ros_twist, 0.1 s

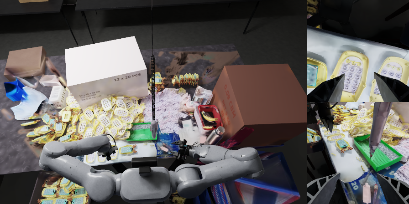R 262 -170 182, 38 78 -50, 90 -44 0, 55. L 273 277 61, 1 0 -100, -30 95 0, 43. Camera -126 -27 1407, 53 -3 -85, -5 -100 0

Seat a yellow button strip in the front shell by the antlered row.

right_twist: {linear: {x: 0.000, y: 0.000, z: 0.000}, angular: {x: 0.00, y: 0.00, z: 0.00}}
right_gripper: {position: 0.056}
left_twist: {linear: {x: -0.022, y: -0.153, z: 0.000}, angular: {x: -0.02, y: 0.02, z: 0.20}}
left_gripper: {position: 0.042}
